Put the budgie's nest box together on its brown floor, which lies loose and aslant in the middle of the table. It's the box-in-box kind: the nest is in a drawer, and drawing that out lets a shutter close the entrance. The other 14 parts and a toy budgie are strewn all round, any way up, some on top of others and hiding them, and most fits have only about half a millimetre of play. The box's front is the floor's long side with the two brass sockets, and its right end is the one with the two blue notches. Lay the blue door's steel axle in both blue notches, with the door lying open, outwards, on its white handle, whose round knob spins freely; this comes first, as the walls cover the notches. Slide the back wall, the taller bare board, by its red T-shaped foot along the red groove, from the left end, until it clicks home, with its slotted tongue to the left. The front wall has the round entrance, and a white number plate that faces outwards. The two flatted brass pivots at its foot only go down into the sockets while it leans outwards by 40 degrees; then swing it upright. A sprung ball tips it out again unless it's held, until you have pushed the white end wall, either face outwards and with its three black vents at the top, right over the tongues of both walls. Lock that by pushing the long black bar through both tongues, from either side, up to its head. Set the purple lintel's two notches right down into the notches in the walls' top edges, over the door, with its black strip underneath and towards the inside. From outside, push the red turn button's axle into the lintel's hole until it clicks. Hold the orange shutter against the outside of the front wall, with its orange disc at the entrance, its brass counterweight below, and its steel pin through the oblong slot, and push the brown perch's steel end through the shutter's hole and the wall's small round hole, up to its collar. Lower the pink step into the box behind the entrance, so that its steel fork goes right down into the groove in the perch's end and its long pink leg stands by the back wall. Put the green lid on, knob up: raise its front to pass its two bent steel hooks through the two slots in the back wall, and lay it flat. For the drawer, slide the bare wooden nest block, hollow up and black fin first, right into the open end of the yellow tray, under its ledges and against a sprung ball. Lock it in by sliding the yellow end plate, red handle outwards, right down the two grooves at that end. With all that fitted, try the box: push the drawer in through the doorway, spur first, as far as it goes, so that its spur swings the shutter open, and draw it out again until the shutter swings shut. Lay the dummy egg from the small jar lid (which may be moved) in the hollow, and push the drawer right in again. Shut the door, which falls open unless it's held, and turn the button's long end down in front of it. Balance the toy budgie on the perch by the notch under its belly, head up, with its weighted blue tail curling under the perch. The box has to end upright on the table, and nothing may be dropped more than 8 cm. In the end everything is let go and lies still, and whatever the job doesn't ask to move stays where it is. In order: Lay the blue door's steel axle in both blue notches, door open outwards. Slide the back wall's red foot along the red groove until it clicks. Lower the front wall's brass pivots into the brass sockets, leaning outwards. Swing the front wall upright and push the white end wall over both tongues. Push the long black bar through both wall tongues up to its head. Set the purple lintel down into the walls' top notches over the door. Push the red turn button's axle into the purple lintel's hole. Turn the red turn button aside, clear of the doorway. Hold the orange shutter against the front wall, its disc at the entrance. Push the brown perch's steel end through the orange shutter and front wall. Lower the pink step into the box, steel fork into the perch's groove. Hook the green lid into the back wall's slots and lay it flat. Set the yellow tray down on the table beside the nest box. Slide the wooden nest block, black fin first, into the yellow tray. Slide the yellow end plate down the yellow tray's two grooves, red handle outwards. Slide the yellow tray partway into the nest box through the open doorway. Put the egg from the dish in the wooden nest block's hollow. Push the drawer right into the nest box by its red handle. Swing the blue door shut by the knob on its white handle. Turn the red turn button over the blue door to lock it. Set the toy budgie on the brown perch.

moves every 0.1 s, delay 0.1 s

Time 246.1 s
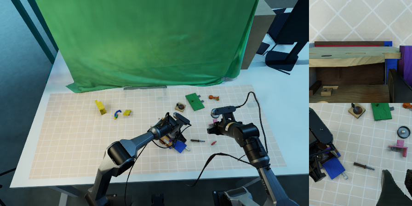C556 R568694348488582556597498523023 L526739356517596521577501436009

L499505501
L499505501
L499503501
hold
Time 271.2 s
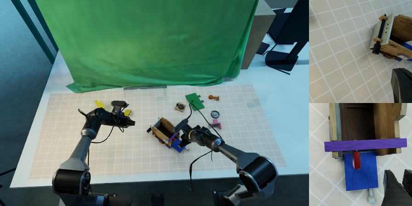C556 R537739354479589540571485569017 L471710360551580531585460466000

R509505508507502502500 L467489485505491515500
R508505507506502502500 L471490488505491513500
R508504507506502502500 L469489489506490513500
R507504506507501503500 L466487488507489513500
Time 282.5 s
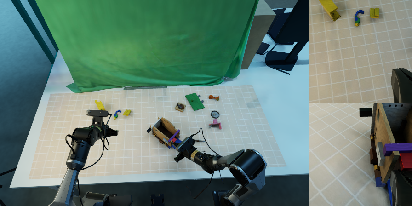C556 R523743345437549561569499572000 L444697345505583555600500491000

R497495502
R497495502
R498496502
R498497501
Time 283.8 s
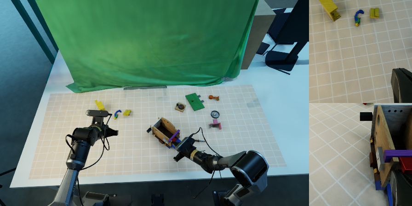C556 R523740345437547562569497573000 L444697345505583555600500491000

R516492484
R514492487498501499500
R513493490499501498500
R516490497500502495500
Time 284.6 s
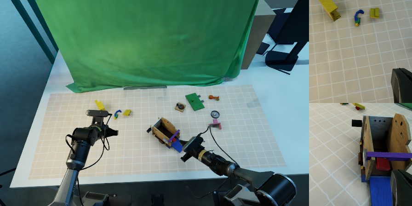C556 R532729344442548566569487571000 L444697345505583555600500491000

R517490529504502484500
R517492532503502483500
R517493534503503484500
R518496536502502482500
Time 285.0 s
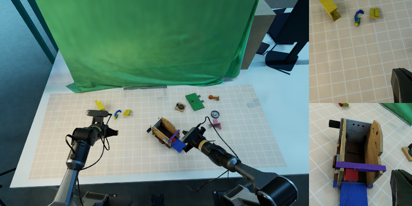C556 R536724355452552571568471568000 L444697345505583555600500491000

R520499537501502482500
R520499536500503483500
R521501536499502483500
R522502536498501482500
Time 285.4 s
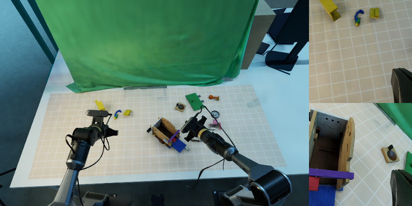C556 R540721368463557574563457565000 L444697345505583555600500491000

R521503533498501484500
R524505533497501484500
R526506534497501484500
R524507531496501486500
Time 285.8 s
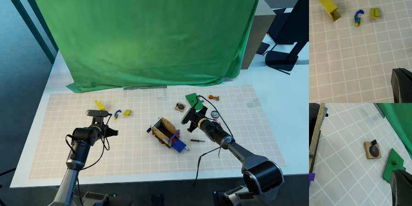C556 R546720380474562574554445564000 L444697345505583555600500491000

R526508530496500486500
R528509531495500485500
R527509528495500487500
R528510527494501487500
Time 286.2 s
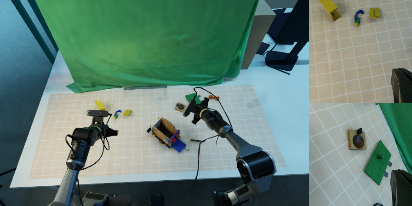C556 R553720391484567573543438566000 L444697345505583555600500491000

R531512528494500487500
R529512524494500488500
R531515524494500488500
R533517524493500488500
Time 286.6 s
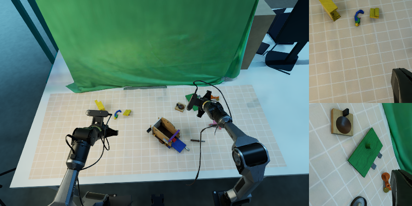C556 R561722400493571570534436569000 L444697345505583555600500491000

R531516522493500489500
R533518521493499489500
R534521521493499489500
R533521520493499490500
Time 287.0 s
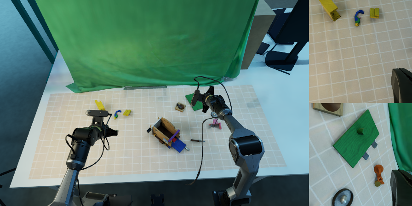C556 R570726409501575566525436572000 L444697345505583555600500491000

R532525519493499491500
R532527519493499491500
R530527517494499492500
R525527514494500494500
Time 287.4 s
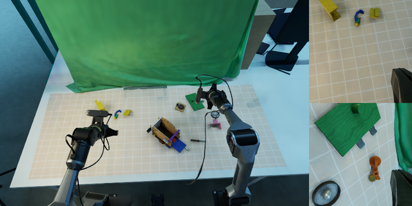C556 R579732416507578562517437576000 L444697345505583555600500491000

R520525511496500496500
R516522509497500497500
R514519507497500497500
R511514506
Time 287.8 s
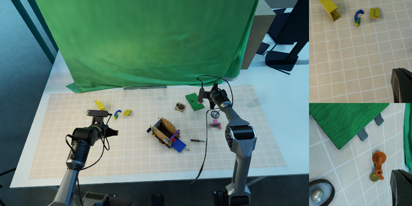C556 R584738420509580560514440578000 L444697345505583555600500491000

R509512505
R508512504
R508513504
R508513504
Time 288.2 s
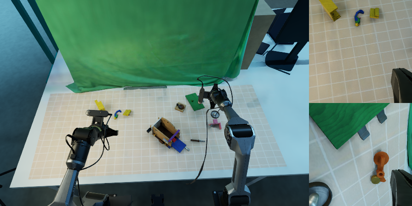C556 R585742422510580559513440579000 L444697345505583555600500491000

R508512504
R507509504
R506506503
R505504502
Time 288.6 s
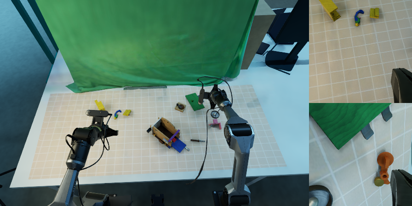C556 R586744423511581558513441580000 L444697345505583555600500491000

R504504502
R504504502
R504504502
R504503501
R503501500
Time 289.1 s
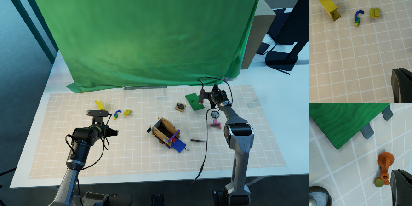C556 R587745423511581558512441580000 L444697345505583555600500491000

hold
hold
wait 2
R501504501501500501530
R501507503502500501530
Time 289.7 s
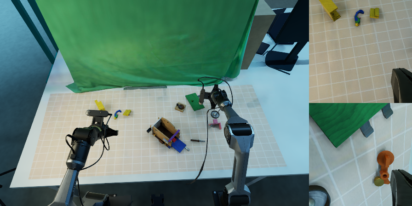C556 R588745423511580559512440579005 L444697345505583555600500491000

R501509503502500502520
R501512502502501502500
R501512502502501502500
R501512502502501503500
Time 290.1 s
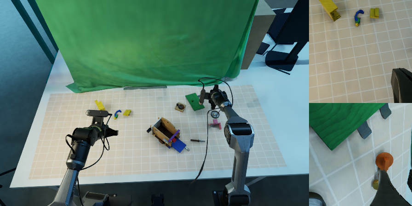C556 R588747425510578561513438577030 L444697345505583555600500491000

R501510501
R501507500
R500505498
R499504498
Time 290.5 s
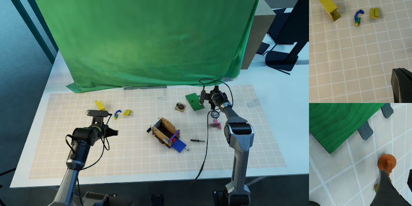C556 R589749426509577563514436576030 L444697345505583555600500491000

R499503498
R499503498
R499503498
R500502498
hold
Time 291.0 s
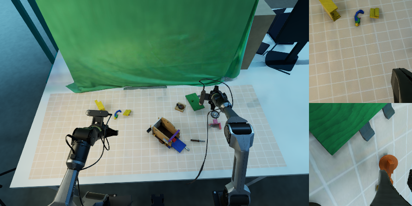C556 R588750426509578563515437576030 L444697345505583555600500491000

hold
hold
hold
R500502502499498499500
R501505504498497499500
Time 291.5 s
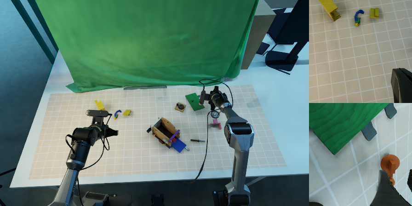C556 R588750425509578562515437576030 L444697345505583555600500491000

R501507506498497499500
R502507506
R502506506
R501505505
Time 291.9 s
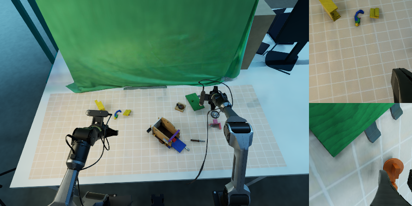C556 R588752427507578562512438578030 L444697345505583555600500491000

R501505505
R501505505
R501504504
R501502503
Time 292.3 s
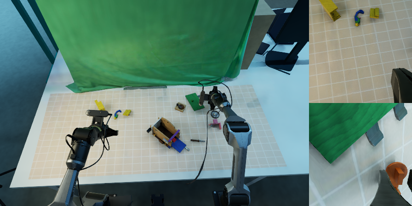C556 R589755429507579561512438578030 L444697345505583555600500491000

hold
R501498501
R501498500
hold
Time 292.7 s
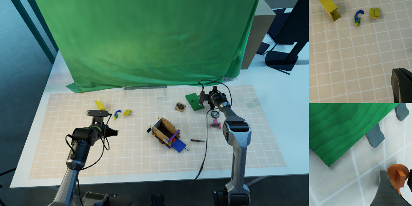C556 R589755429507579561512438578030 L444697345505583555600500491000

hold
hold
hold
hold
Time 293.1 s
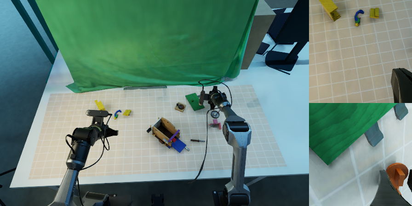C556 R589755429508579561512439578030 L444697345505583555600500491000

R500500500500500500471
R500500500500500500471
R500500500500500500485
R500501500500500500495
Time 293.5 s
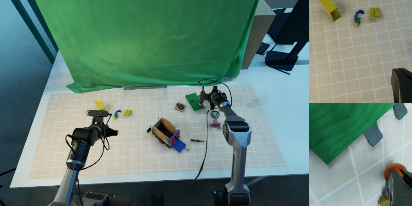C556 R589755429508579561512439578006 L444697345505583555600500491000

R500500500500500500495
R500500500500500500495
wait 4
R498491500 L509501506503502498531
R496481500 L518503511506503496531
R494472500 L530505516510505492522
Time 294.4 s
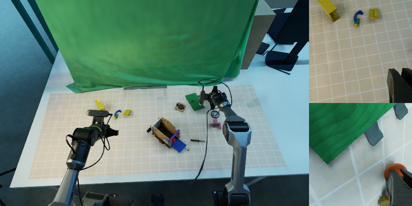C556 R589755429508579560512439579006 L445697346506582557600500490018

R490464501502500502495 L537505518512506490500
R490469501502500502495 L531504515510505491500
R481469498503502506495 L532502513510504490500
R472468495503504509495 L535502511510504489500
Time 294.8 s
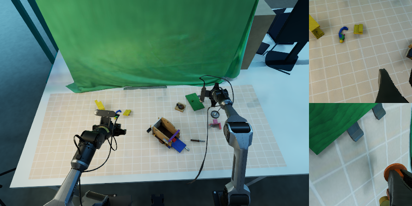C556 R588747429508579560515439578006 L455699351515574566598494483031

R468467494504504511495 L536502510510505489500
R465467491504506513495 L536500508510505488500
R464470488503507515495 L536499506510505488500
R463471487503507516495 L536499504509505487500
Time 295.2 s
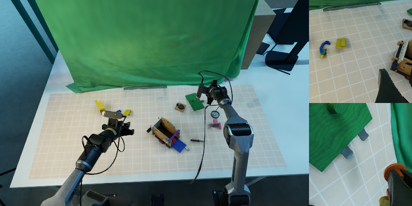C556 R580737427502578563525439575006 L466699354527563572596486476031

R462472485503507517495 L536498501509505486500
R461472484503507517495 L536497499509505485500
R464473485502507516495 L533497498509504486500
R464473484502507517495 L532496496508504485500
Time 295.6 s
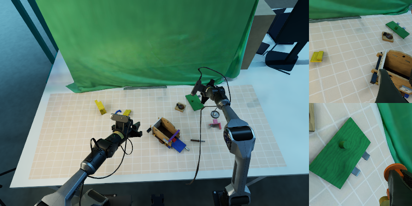C556 R569728422494576565542443571006 L477699354540551576592477468031

R464473481502507517495 L533495494508505485500
R467477481501507516496 L529495494508505487500
R466477480501507517495 L528493491508505486500
R466476479501507518495 L528493489508505485500
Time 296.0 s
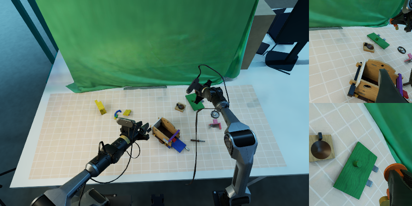C556 R560722417487574566554450567006 L487699353550538578586468461031

R469478480501506517495 L525493489507505486500
R468476479501506517495 L524492488506505485500
R468476478501507518495 L524492487506505484500
R472478480501506516496 L521493488505504486500
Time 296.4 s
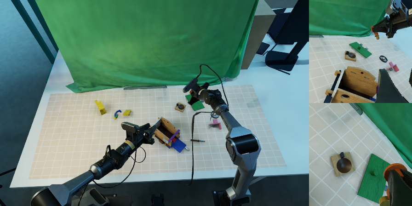C556 R550715409479572565568463563006 L496697349560522577577458451031

R472478478500507518496 L519493490505504487500
R471477476500507519496 L518493491504504488500
R475480479500506516496 L514494493503503490500
R474479477499506517496 L514496498502502492500
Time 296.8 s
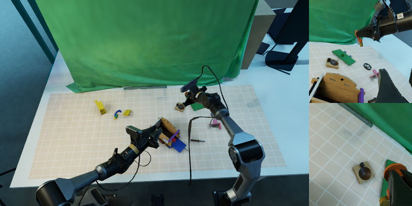C556 R543710402472570566578476559006 L503695345566510575569452445031

R473479474498507519496 L515498502502502494500
R477482478498506516496 L513499504501501496500
R477482475498506517496 L508497503501501497500
R476481472497506519496 L504495502
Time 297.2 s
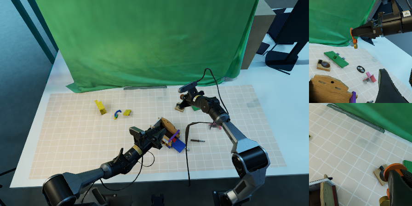C556 R535704393464567565585495553006 L507695345568504573564449443031

R481484477498505516496 L502495502
R480483475497505517496 L502496502
R479483471496506519496 L502496502
R483486476497505515496 L501497502
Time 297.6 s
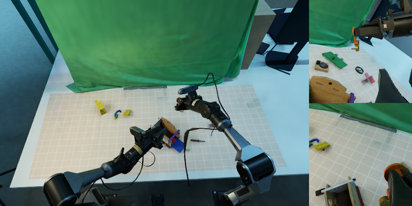C556 R529699385457563564587512547006 L508695345569503573563448442031

R483485474495506517496 L500497501
R482485470494506519496 L500499501
R482485465493507521496
R483486467493506520496
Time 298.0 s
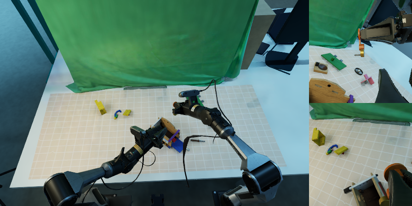C556 R524695375450560562586531540006 L508694345569502573563448442031

R487488474494505516496
R490490479495504513496
R492491482496504511496
R493493484497503510496
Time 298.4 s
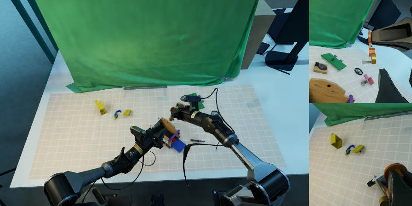C556 R521693367444557560582547532006 L508694345569502572563448442031

R494493487498503509496
R495494491499502506496
R496495492499502506496
R496495492499502505496
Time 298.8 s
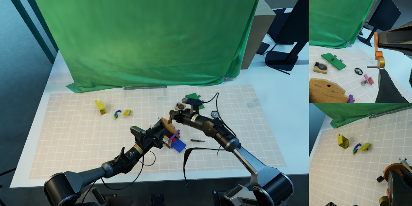C556 R519691363441555559579556526006 L508694345569502572563448442031

R496495491499501505496
R496495490498501506496
R497496493499501504496
R497497495500501503496
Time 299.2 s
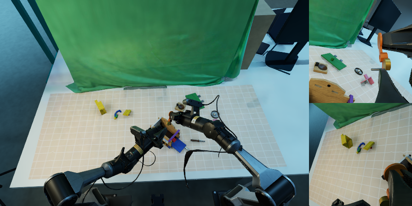C556 R519690360439554558576560524006 L508694345569502572563448442031

R498498497
R499498498
R499497499
R499497499
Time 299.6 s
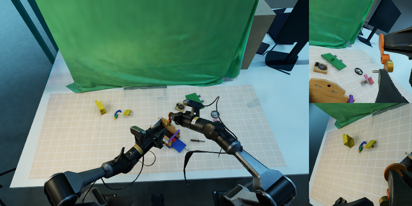C556 R518690359439554558575562522006 L508694345569502573563448442031

R499497500
R500499500
hold
hold
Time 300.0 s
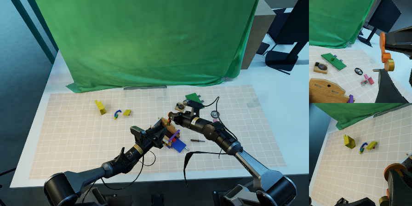C556 R518690359438552559575562523006 L508694345569502573563448442031

hold
hold
L501500502501501500500
L503500505
L506500508501503501500
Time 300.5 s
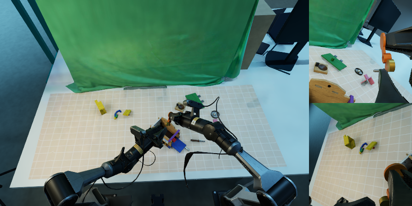C556 R518690359439552559575562523006 L508694346569502572563449442031

L508500510502503501500
L511501511
L513501511
L510500508
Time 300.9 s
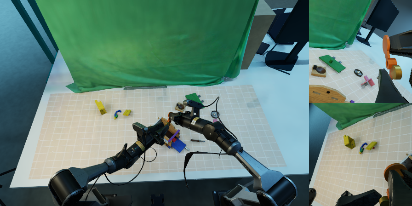C556 R518690359439552559575562523006 L511695350571502571562450439031

L508500507
L507500506
L507500506
L507499505
